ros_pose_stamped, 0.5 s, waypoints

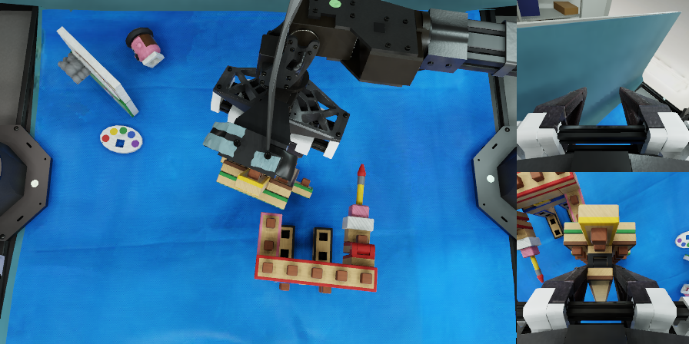R 1 -5 215, -29 12 -95, 39 92 0, 31. L 283 28 420, 66 -73 -20, -68 -69 25, 47. Camera -163 15 770, 23 -1 -97, 0 -100 1
right_pose: {position: {x: 0.0013, y: -0.0055, z: 0.2150}, orientation: {x: -0.197, y: -0.967, z: -0.033, w: 0.156}}
right_gripper: {position: 0.0308}
left_pose: {position: {x: 0.2831, y: 0.0279, z: 0.4196}, orientation: {x: 0.742, y: -0.223, z: 0.541, w: 0.328}}
left_gripper: {position: 0.0473}

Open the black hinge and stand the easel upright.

right_pose: {position: {x: 0.0100, y: -0.0053, z: 0.2141}, orientation: {x: -0.200, y: -0.975, z: -0.018, w: 0.097}}
right_gripper: {position: 0.0000}
left_gripper: {position: 0.0478}
